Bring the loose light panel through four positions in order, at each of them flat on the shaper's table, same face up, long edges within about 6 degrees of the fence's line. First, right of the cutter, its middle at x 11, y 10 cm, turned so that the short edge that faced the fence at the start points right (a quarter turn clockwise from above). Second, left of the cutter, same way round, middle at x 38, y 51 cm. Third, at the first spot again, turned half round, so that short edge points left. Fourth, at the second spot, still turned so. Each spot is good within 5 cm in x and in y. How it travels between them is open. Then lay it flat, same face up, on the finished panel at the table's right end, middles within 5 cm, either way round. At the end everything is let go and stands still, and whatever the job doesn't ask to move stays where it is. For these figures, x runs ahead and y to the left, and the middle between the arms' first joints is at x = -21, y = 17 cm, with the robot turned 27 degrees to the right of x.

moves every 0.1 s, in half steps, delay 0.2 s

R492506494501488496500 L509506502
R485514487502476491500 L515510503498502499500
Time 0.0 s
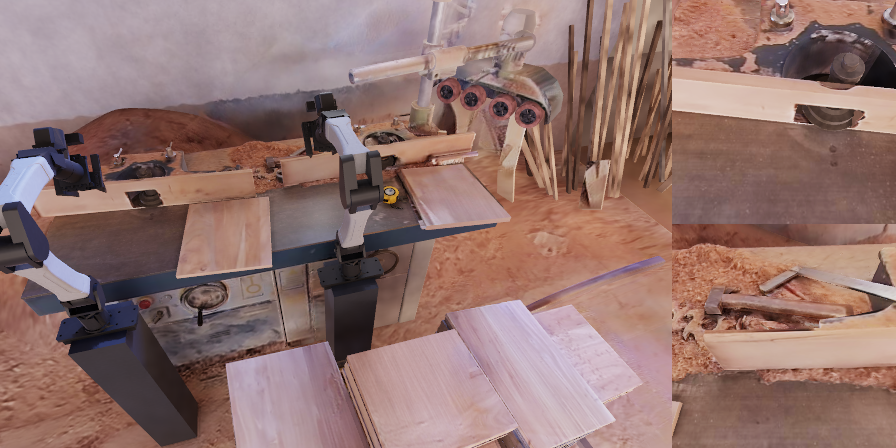C543 R487672520478567571596502527073 L315679474483573566597500526073

R477522481503462485500 L523518503493500497500
R467532473502452483500 L530526503491500496500
R463548466499446480500 L536534504489500496500
R463556464497444478500 L536542504486498495500
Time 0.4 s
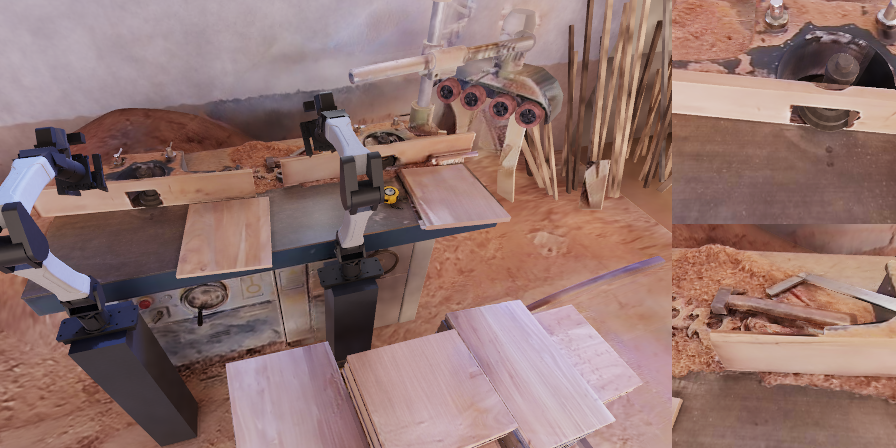C543 R486671519475565571594498535073 L317679475484573567597500524073

R463556464496442476500 L540554503482498494500
R463554464499442478500 L544564504478498495500
R462554462499440478500 L548572503476498493500
R464554461499442478500 L552576502474496494500
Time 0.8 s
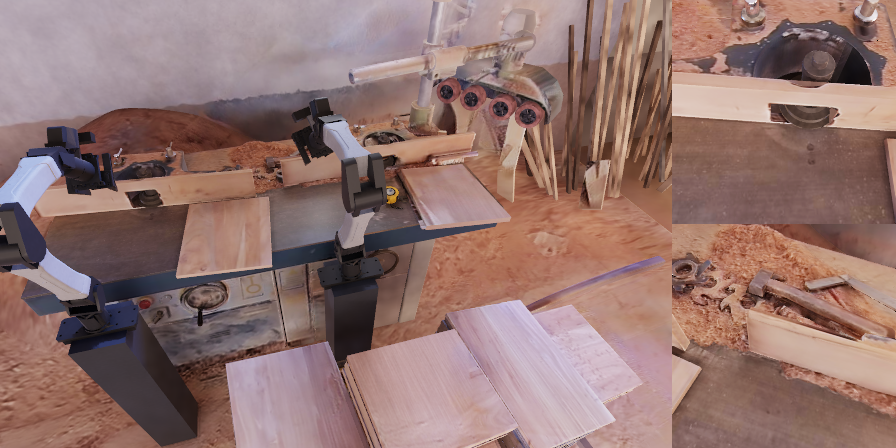C543 R481675515465567565582488556073 L324680476487574567598498521073

R464552461499442478500 L551578500474496494500
R466554459496442476500 L553580498474496494500
R468558458496442476500 L553578498474496494500
R471562454494442475500 L552578496474496496500
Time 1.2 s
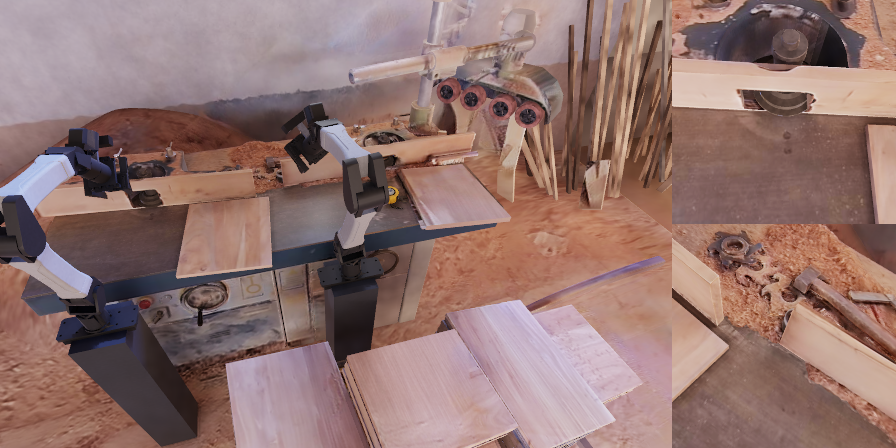C543 R475679511455569557563479575073 L333686479491578562598497518073

R472570451492442473500 L553580498474496496500
R474574449489442472500 L553576498474496496500
R475578446487442470500 L551574500476496495500
R477584446484442469500 L552570502477496497500
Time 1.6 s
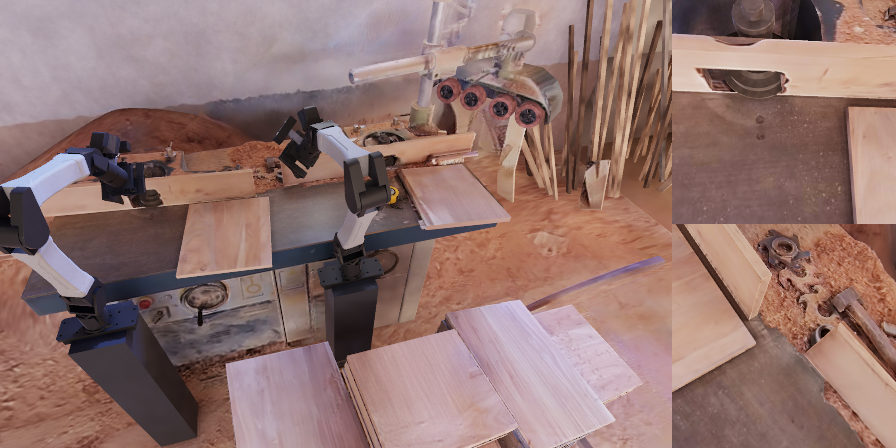C543 R470681508448570549540469586073 L343693479495583555599495516073

R478588443484442467500 L552564504479498497500
R480588443484442467500 L555560508481498496500
R482586441484442467500 L556556509483498496500
R482584443484444467500 L556554509483498496500
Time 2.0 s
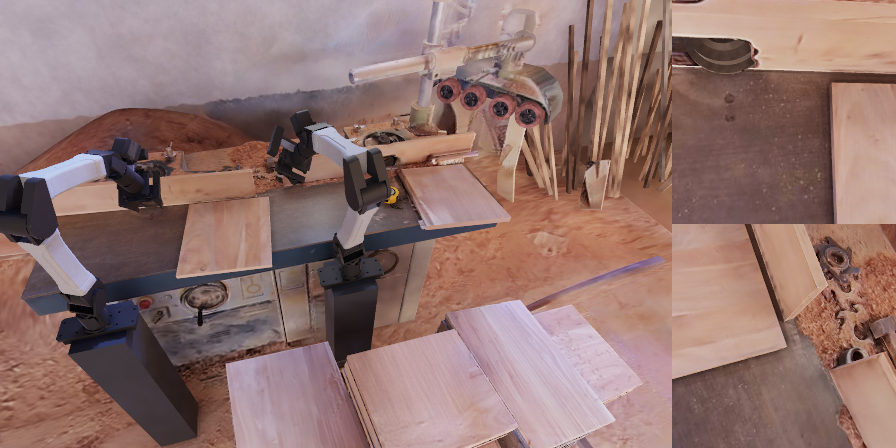C543 R465685504445575537512463592073 L352701480498588547599494515073

R484584442486444466500 L554554510483498496500
R484582442486444466500 L551552508485498495500
R487578444488444466500 L546552505485498495500
R489576443488444466500 L542552503485498495500
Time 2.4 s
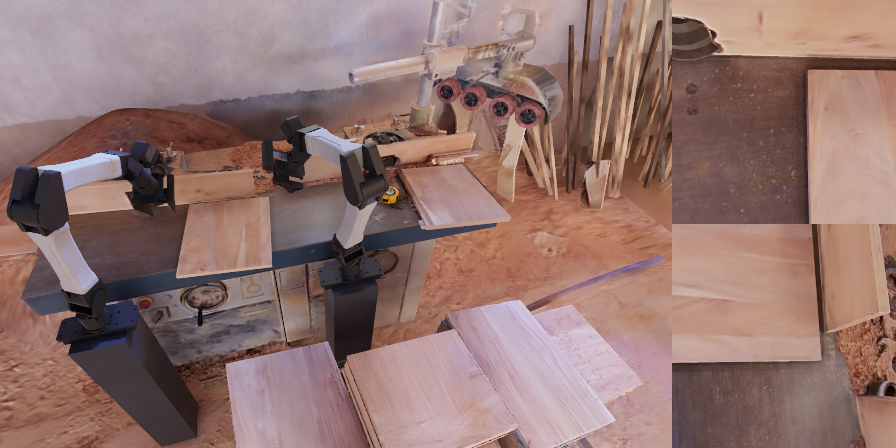C543 R460690499446581524484462591073 L360707482500591542599493514073

R489572445488444466500 L535552502487498497500
R490570449490444467500 L531552501489500496500
R490566451490446467500 L526550498489500496500
R491558455492446467500 L522552497491500496500
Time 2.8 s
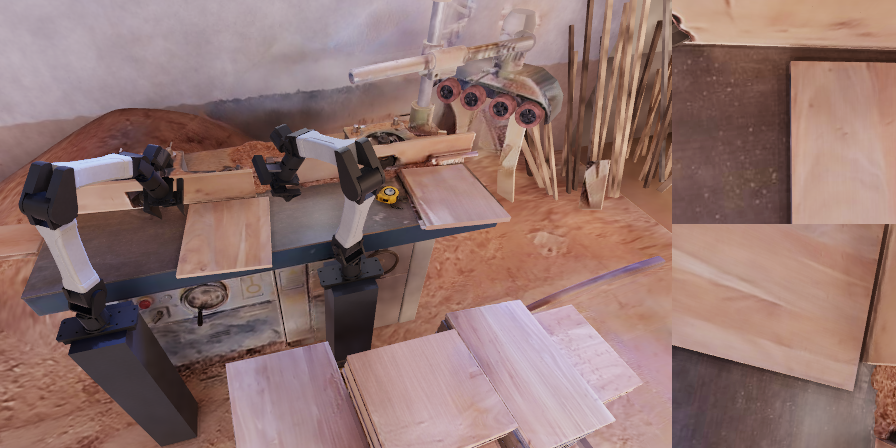C543 R456696493451587511457465583073 L365712483501593538599493515073

R492554457495446468500 L518556496491500498500
R491550461497446468500 L515562492491500498500
R492548465498446467500 L511570485488500501500
R492548467500446467500 L507576478486498501500
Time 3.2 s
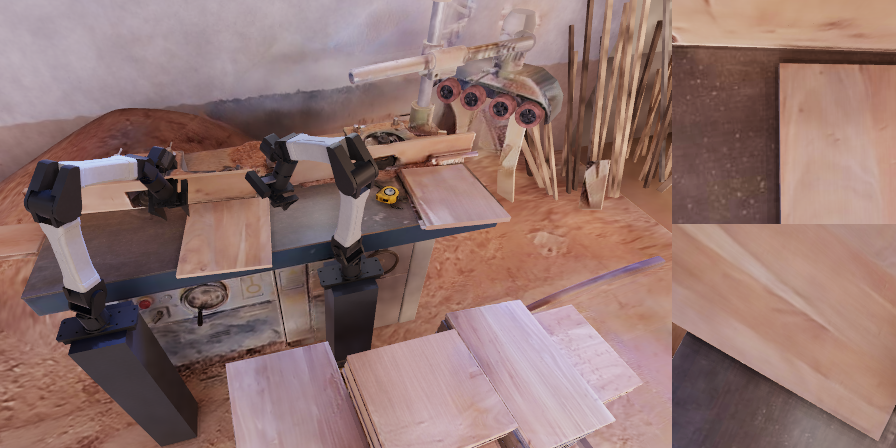C543 R452702488459591499433471568073 L367714485503592539599491514073

R494548466500446467500 L506576474486498501500
R496548466500446465500 L504570474486500501500
R496554466500448465500 L505564478486500501500
R497560468500448465500 L506560480488500501500
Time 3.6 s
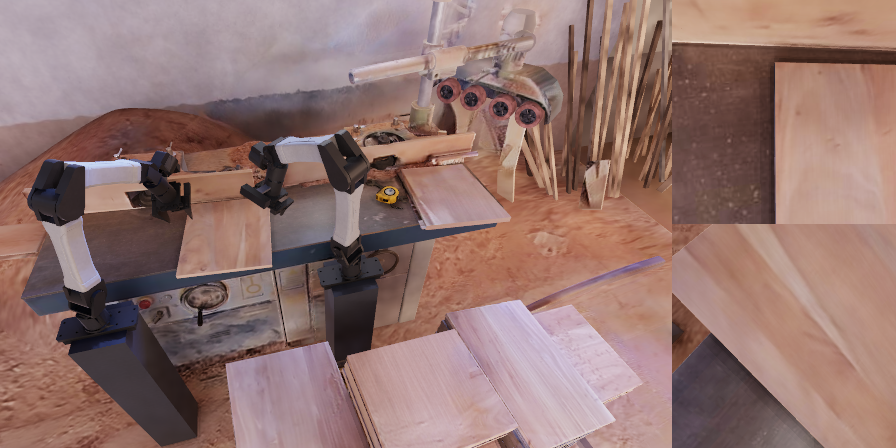C543 R447706483469595492415477548073 L368719485503592539599491514073

R504572474499458469500 L507558476488500501500
R510578481500468473500 L506558474486500501500
R514580489499480480500 L508558471486500503500
R516580490498488484500 L506558474486500503500
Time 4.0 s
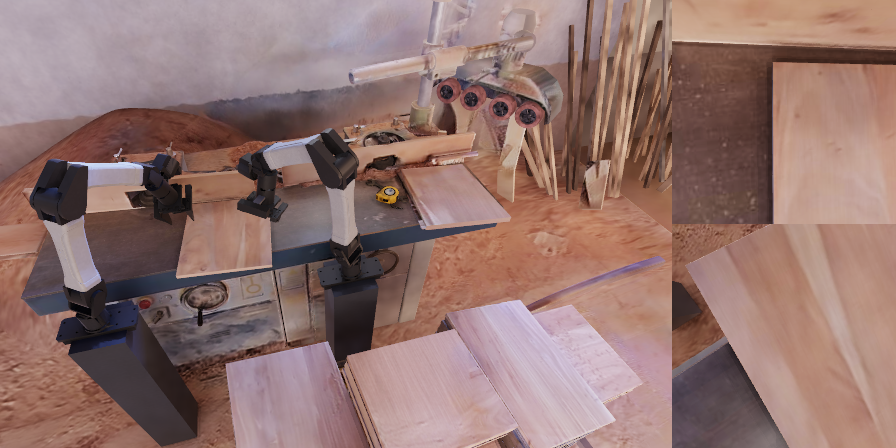C543 R444713480481597488405485526073 L369721486503592540599490514073

R518572490497492486500 L503556470484498504500
R516566490497494488500 L501558471484498502500
R512560489497494488500 L501560471484498504500
R514554489497494488500 L501556471486498503500
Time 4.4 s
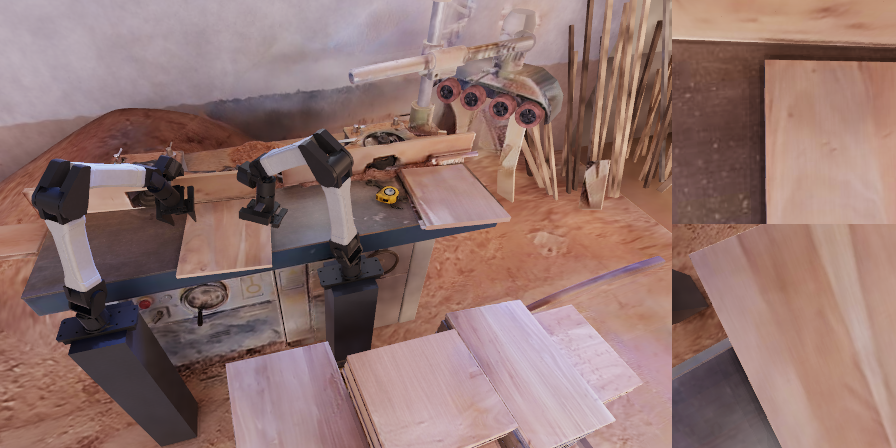C543 R444719480485598488403488522073 L370722486504591540599490514073

R515554486497494486500 L501556471484500504500
R517554486497494486500 L501554471484500504500
R519554485495494487500 L499556471486498503500
R519558485495494487500 L501554471486498503500
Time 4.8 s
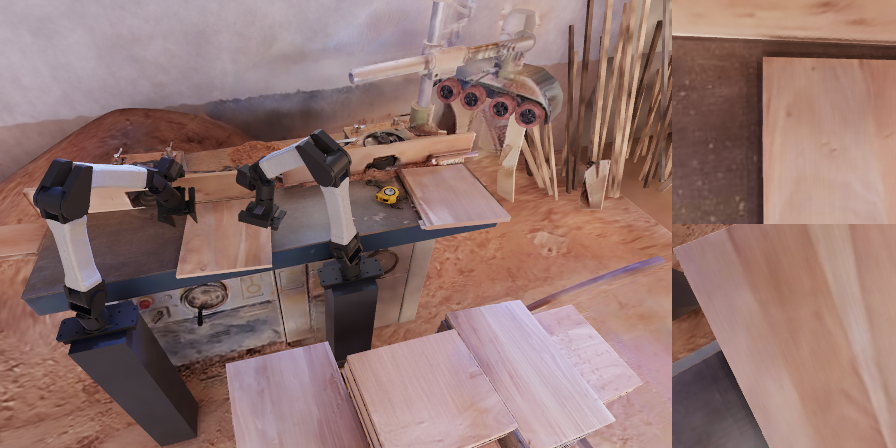C543 R442721480484598488403486520073 L371724487504591540598489514073

R519558483494494485500 L501554471486498503500
R519558483494494485500 L501554471486500503500
R521552483495494487500 L499554471484500504500
R523544484495496487500 L497554468485500506500
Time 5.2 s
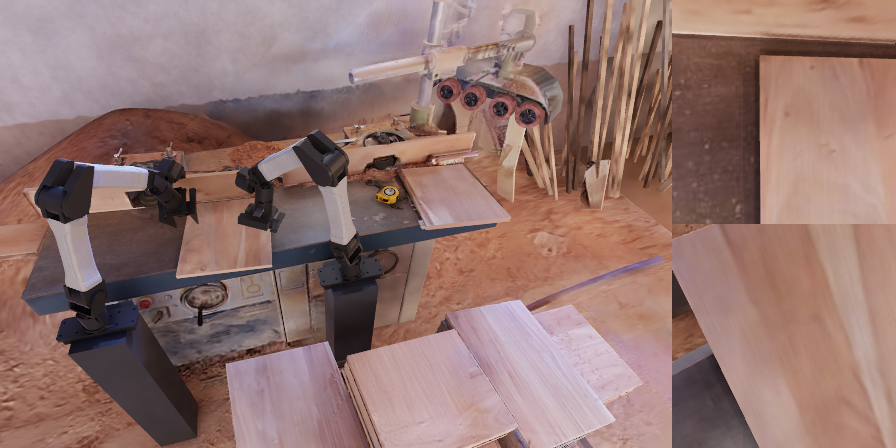C543 R441724480484598488403486519073 L372725487505591541598489514073

R525540484495496487500 L497550468485500506500
R525538484495496487500 L497548468485500506500
R527538483495496487500 L495548470484498504500
R527538483494496485500 L495548470485498506500
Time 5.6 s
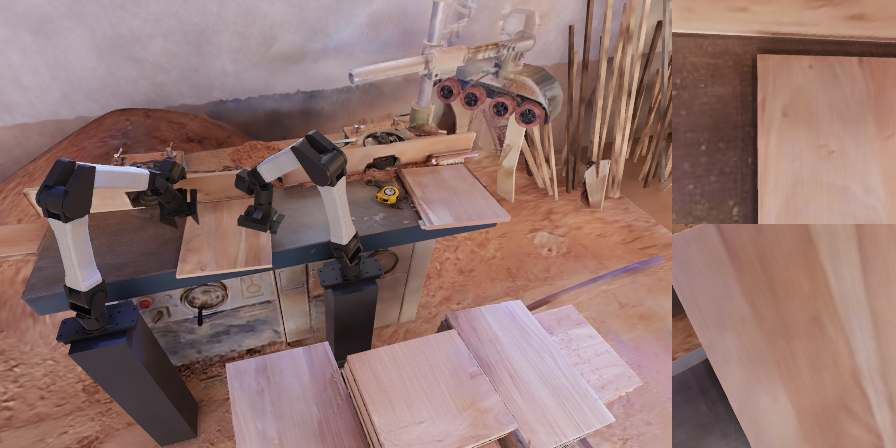C543 R441725480484598488403486519073 L372726487505591540598489514073

R525534486495496487500 L493542471487498505500
R516522490498498490500 L497526478490500502500
R500500500500500500500 L500500500500500500500
hold
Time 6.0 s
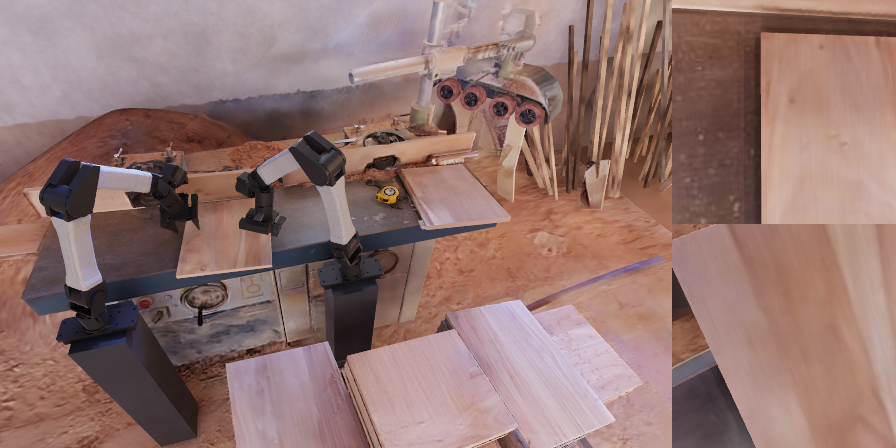C543 R442728479486598487402489518073 L372730485504593537598491514073

L500498500
L500496498
L500494498
L498494499
L498494499
R500504500 L500498498
R500508500 L500502498
R500512500 L498506499
R500516500 L500508498
R500520500 L497512497
R502524500 L498516499
R502524500 L497516497
R502524500 L497516497
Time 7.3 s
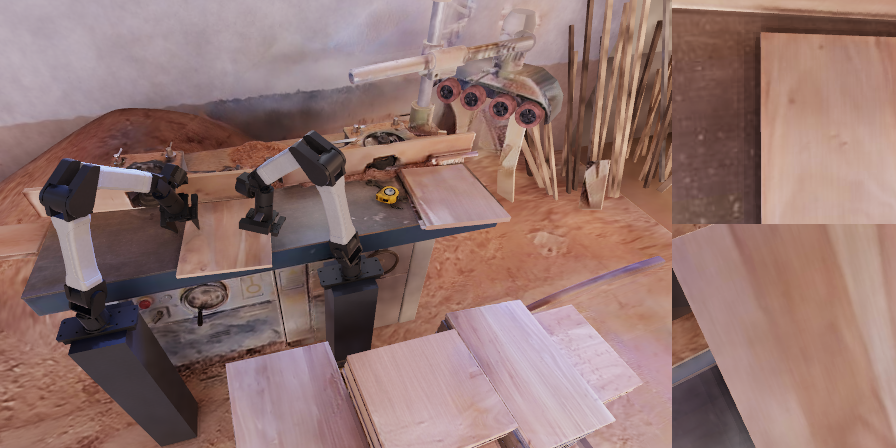C543 R442728479486598488402489518073 L372730485504593537598490514073

R502524500 L498516499
R502524500 L497516497
R502524500 L497516497
R502524500 L498516499
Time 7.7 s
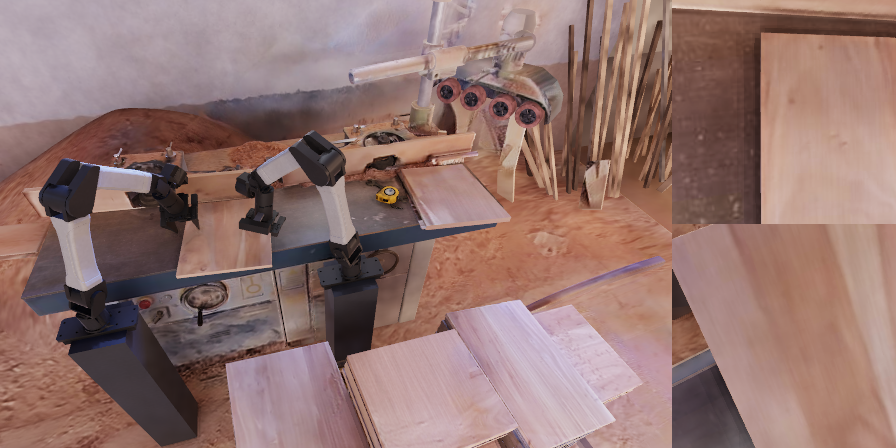C543 R442728479486598488402489518073 L372730485504593537598490514073

R502524500 L497516497
R502524500 L497516497
R495514497496498493500 L509510496497500503500
R490502492495496487500 L522502491493500506500
R476496493496496493500 L535496492497500503500
R461494493496494501500 L548494495497502497500
R444484480497500515500 L551488498499510488500
R427474468498504525500 L549484509502520483500
R411462453498510535500 L550482519508526480500
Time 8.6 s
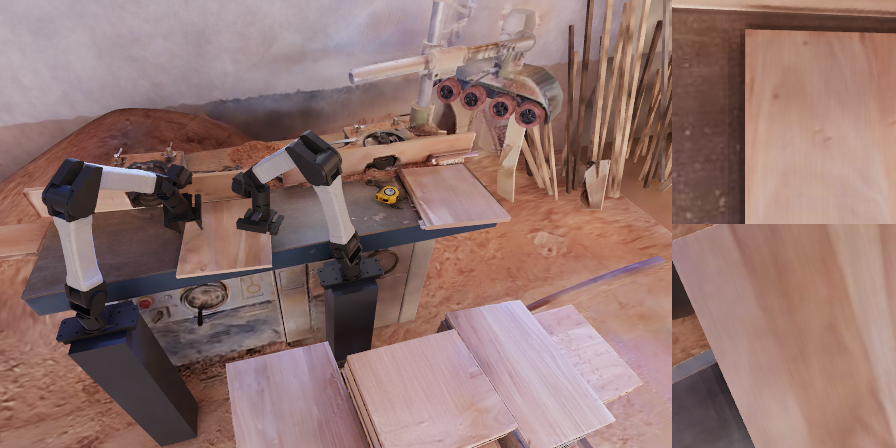C543 R441727479492599487402494516073 L375729484501593538599493514072

R406454450497516542500 L548476530514532480500
R419458464495516538500 L542474531514528482500
R413458444491518541500 L542472531514534482500
R408454431489520542500 L544468529516538480500
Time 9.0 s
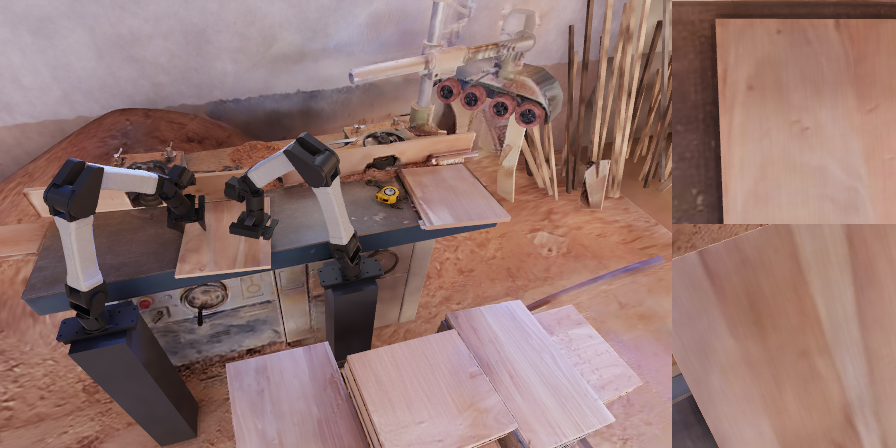C543 R437727474489599490402491519073 L378730483506593537599490507073

R399454413486526544500 L545474526514546480500
R389456403484530547500 L548480522514552480500
R386456408487536548500 L551486517511556479500
R383456413487542548500 L554488512509560479500
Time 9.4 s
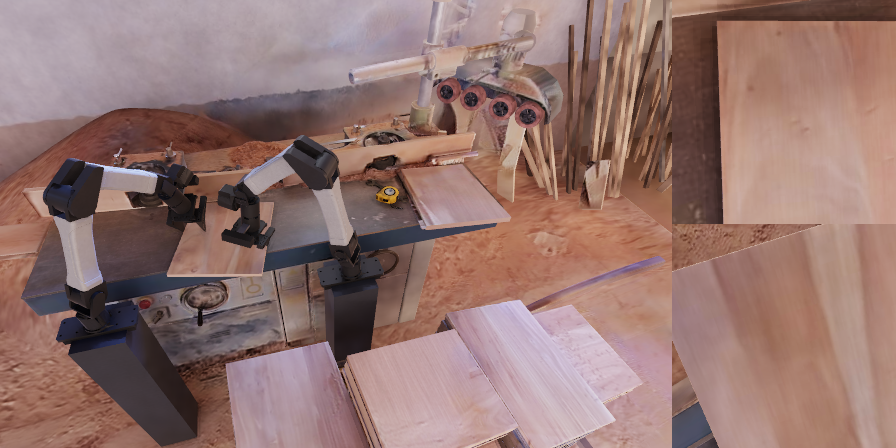C543 R434727465488599490404491528074 L378729484511592537599491494074

R379456415490544554500 L559490513507564478500
R374452419491548560500 L559488513507566478500
R362460430493550559500 L561490516509568477500
R350464439493554557500 L562490518509570477500
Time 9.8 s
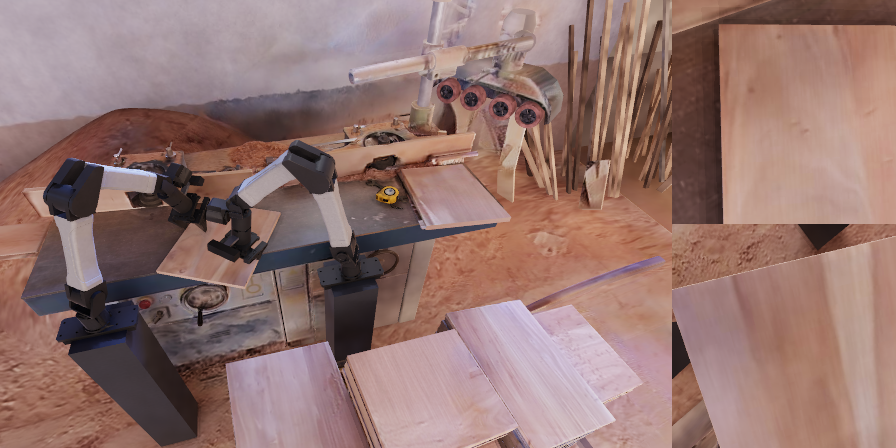C543 R430728451484598492411489543074 L379730485520591535595490471074

R362466465493542551500 L555490514508556480500
R357458476493544549500 L552488510508556480500
R350458476489544550500 L555492506505560478500
R360458480491534547500 L553494500501550479500
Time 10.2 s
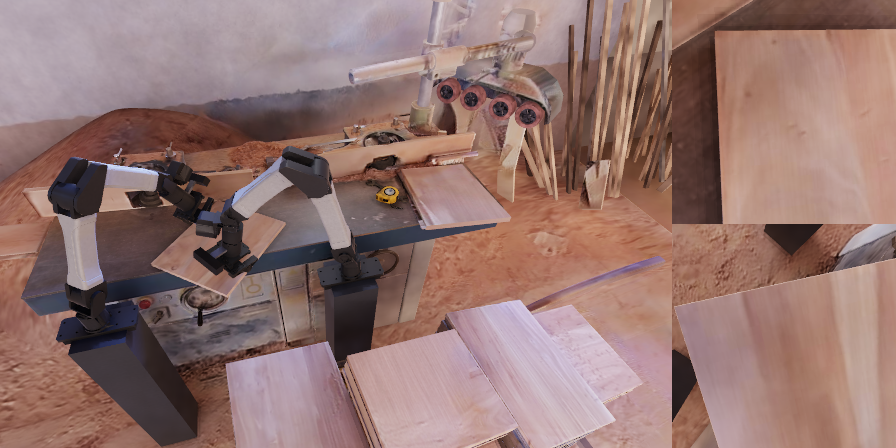C543 R424728442477597497421483559074 L382730488531589533586489450074

R357458486489536550500 L557496491497554478500
R354458491489540550500 L556500483493558477500
R344456502490544552500 L557504482490564476500
R349450505490544552500 L552504475488552476500
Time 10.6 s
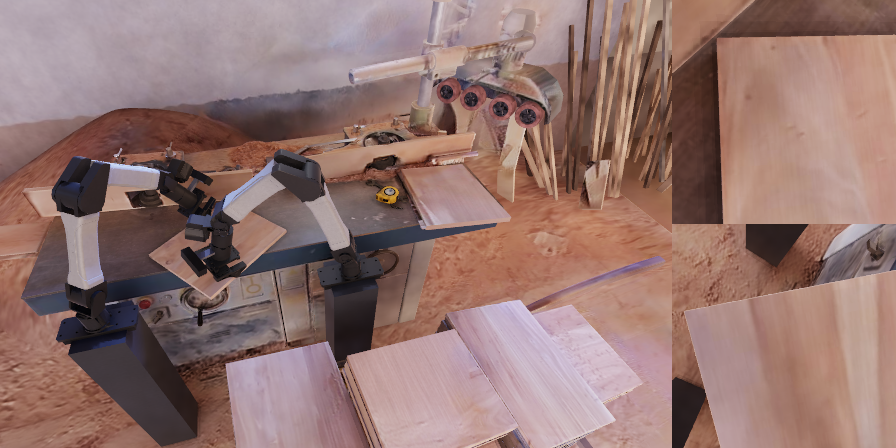C543 R417728438473596498431482570074 L385729492538587530575490435074

R355452505490538552500 L548502470489542478500
R353452514492540553500 L548508460485544479500
R358454515490540552500 L546508458483538481500
R353458531493540551500 L549510462483544479500
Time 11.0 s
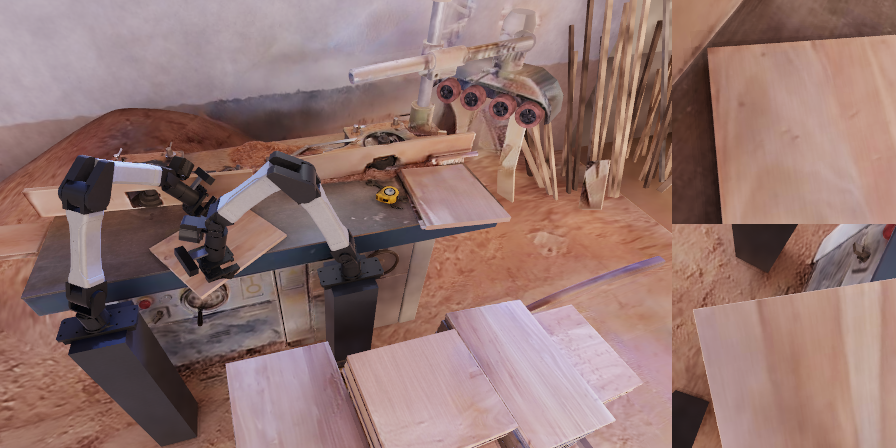C543 R412728437471596499437481576074 L387729495546585525563489423074

R357462546495542550500 L548512460480548478500
R357458563495548546500 L549514464478552476500
R370462566498542546500 L543514455477542479500
R360464576494550545500 L539514458478542478500
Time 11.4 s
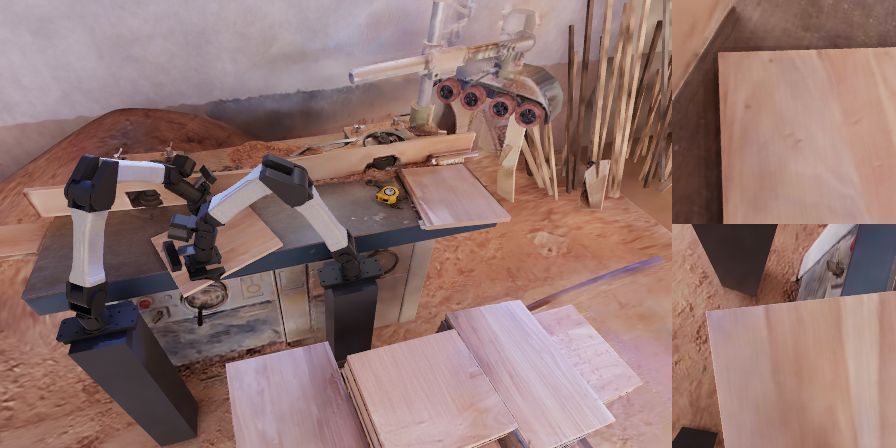C543 R403728436465594499449482584074 L390729498554582520550488414074

R374462583498548544500 L531512448477534483500
R380462574496544542500 L527512448478528487500
R382462592495552540500 L522510445476528487500
R386464584492550537500 L521510448475524489500
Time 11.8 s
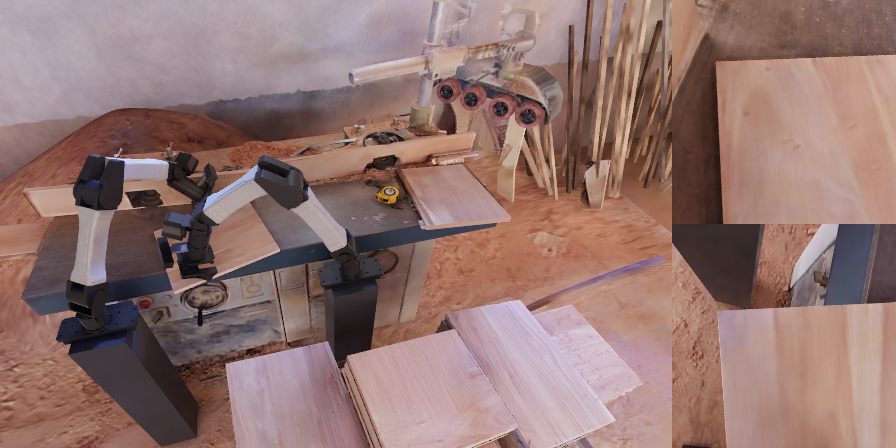C543 R398728437462592500455481587074 L394729501561578513537487408074

R400470589493548532500 L525512451474530488500
R420476587496544528500 L524514443468530487500
R419480591500544525500 L523516441466534487500
R425484594504542524500 L520516436466530487500
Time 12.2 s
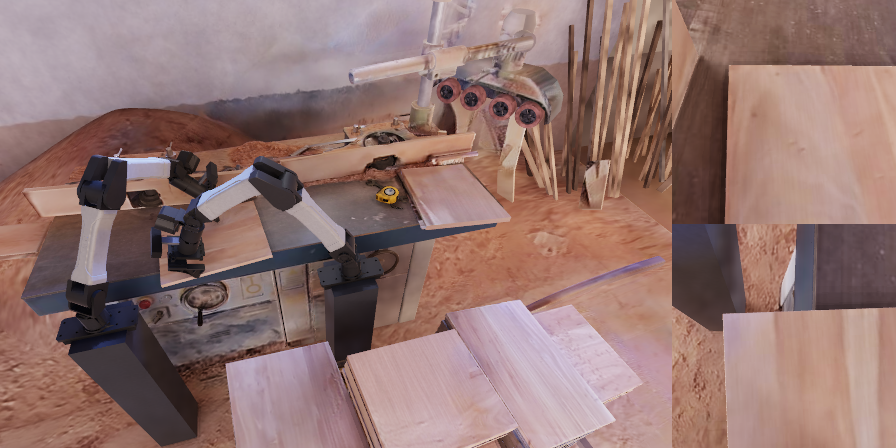C543 R388727440455589499471486595074 L396729504564576511528490404074

R434488594509540520500 L515516433465528490500
R451490588512534518500 L509492440471520492500
R459494586513528513500 L505468452476512495500
R472488583513524513500 L500442463483506498500
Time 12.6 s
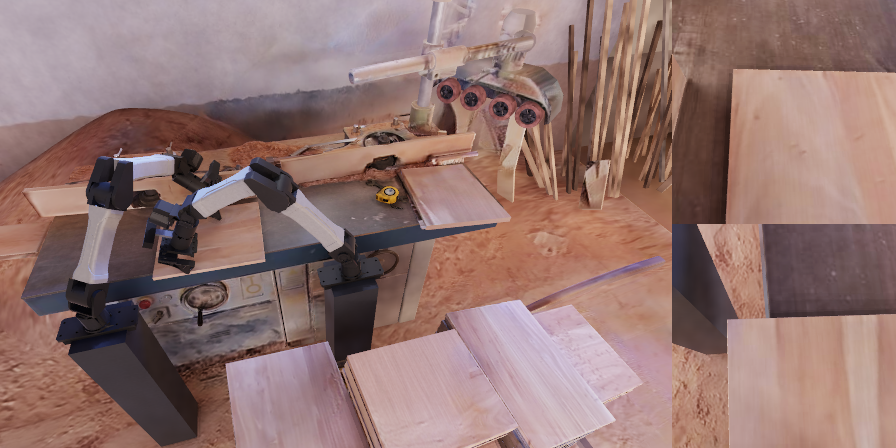C543 R381726444451587501483489598074 L398729506568574504516490402074

R477488584515522511500 L500438467485504497500
R483488586514520509500 L502416473489500496500
R487490585516520507500 L503402479493498496500
R489492577514516505500 L502380501505494497500
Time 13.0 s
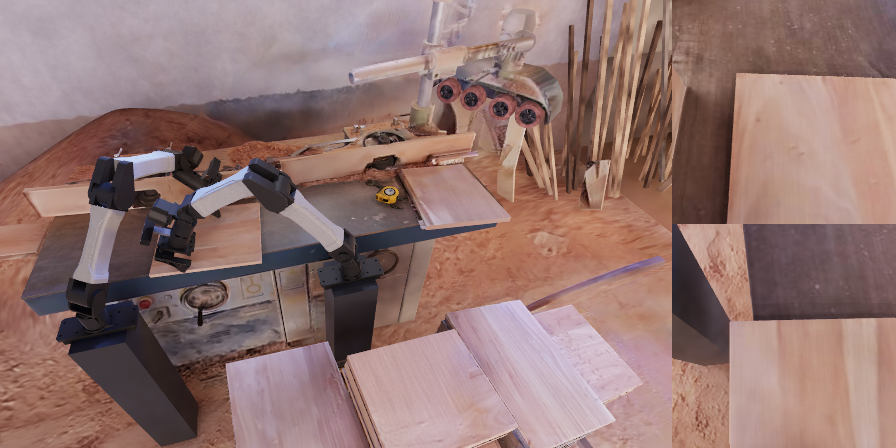C543 R378726446449586502487489599074 L398726505567574500514488402074

R489492560514512505500 L507384513513494495500
R491468533507506504500 L512398507516486496500
R493442512503500503500 L518416498514478499500
R495420495499496502500 L521428495515472501500
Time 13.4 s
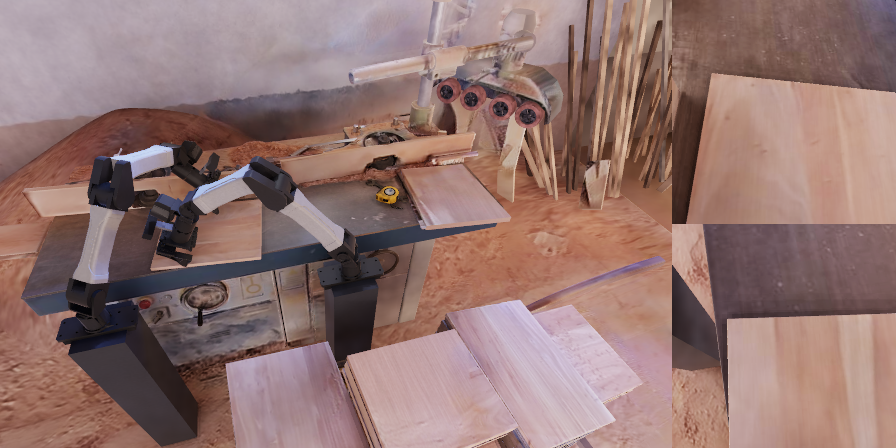C543 R378726451448585506491487599074 L398720504567574499516484403073

R492418492 L522440507516474500500
R502414473497494503500 L520446516519470502500
R518414453494494499500 L517450521521466501500
R527408438493492497500 L516450517521462501500
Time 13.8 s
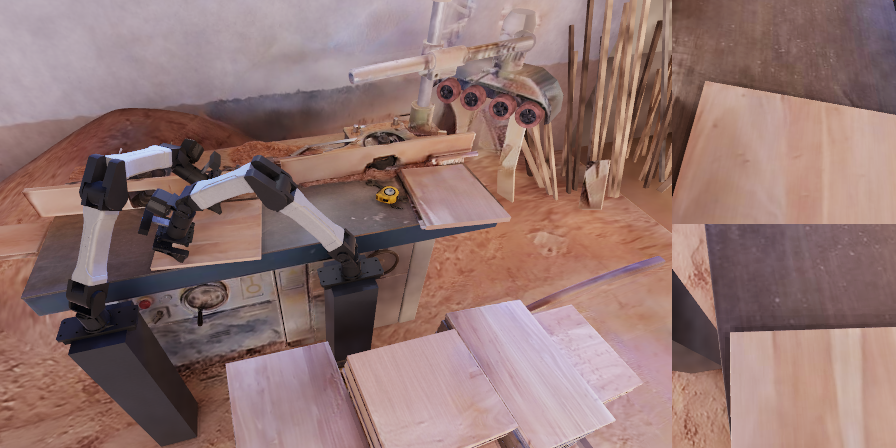C543 R376721452447585506491487599074 L402717500565576505526484405073

R519404440494494501500 L515444521520468499500
R521398433494492508500 L520440524522466499500
R529402432492492508500 L522442524524462498500
R541412429489492507500 L521446518523460501500
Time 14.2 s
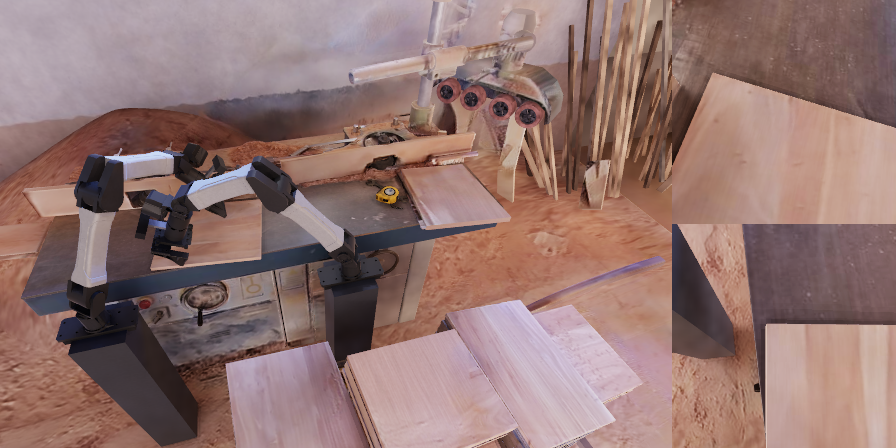C543 R379717444451587503485488598074 L404719498561578515539487409073

R558432423488488503500 L524446515523458501500
R569452418487486499500 L527444518522456499500
R569464420487486497500 L521446518522456499500
R563464417487484499500 L521446518522454499500
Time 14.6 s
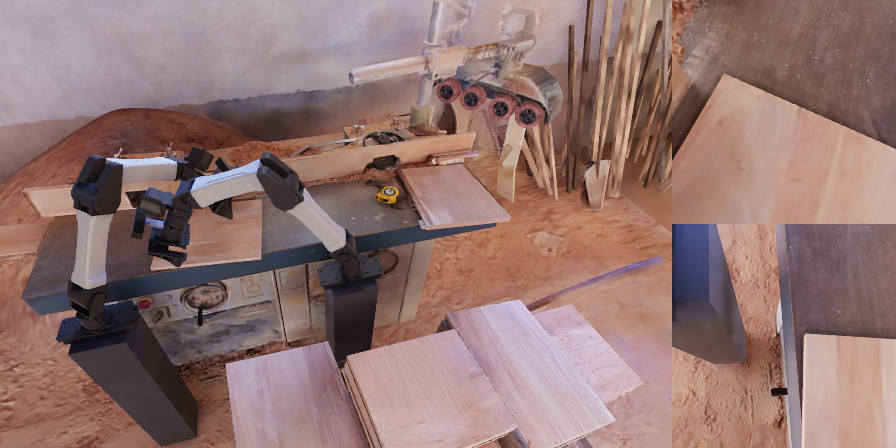C543 R383709435448586499479488597074 L408720497554580526553492416073

R560458416486484501500 L519446518522454499500
R557456419486486503500 L519444518520454497500
R556454417486486503500 L518442514520454497500
R554454417484486504500 L517444512520454497500
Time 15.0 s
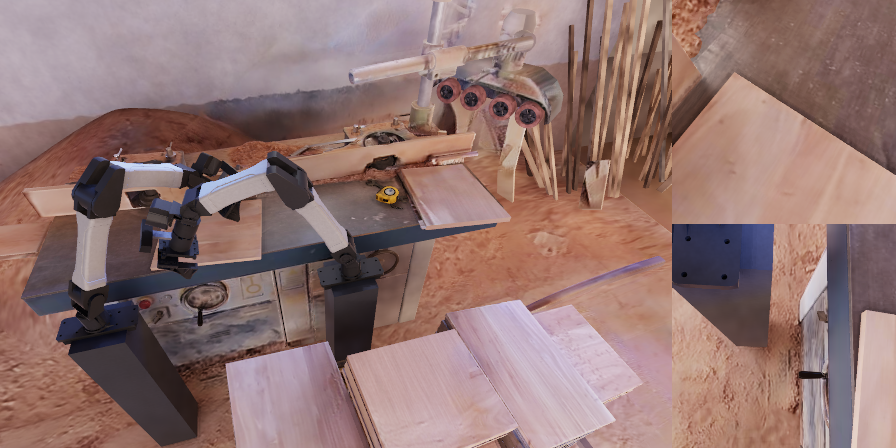C543 R393709423453588493470491595074 L412721495545581538568497427073

R553458420484486504500 L515446511520454497500
R555460419484484504500 L516448508520454497500
R557460419484484504500 L516450508520452497500
R551460422484486504500 L514452509518454498500
